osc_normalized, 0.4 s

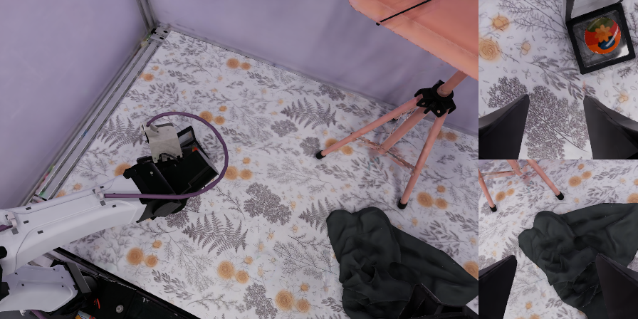R 253 -295 251, 92 -11 -38, -21 -94 -25, 84. L 310 246 61, 50 47 -73, 65 -76 -5, 57. Camera 152 1 760, 35 16 -92, 41 -91 0

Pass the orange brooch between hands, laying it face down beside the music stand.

[0.000, 0.000, 0.000, 0.000, 0.000, 0.000, -1.00, 0.305, 0.012, -0.100, 0.051, -0.045, -0.025, -0.34]
